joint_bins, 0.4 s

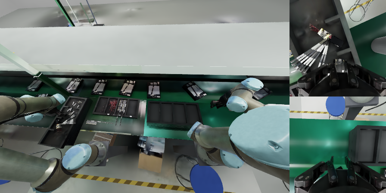R joints 45 -102 141 -129 -90 -40, 320 -540 209, 0 0 -100, 8 100 0, 45. L joints 129 -65 117 -142 -91 69, 323 834 111, 0 -1 -100, 50 87 -1, 33. Camera 43 9 916, 49 4 -87, -1 -100 -5

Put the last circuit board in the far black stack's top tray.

128 128 128 128 128 128 129 128 124 127 133 128 128 143
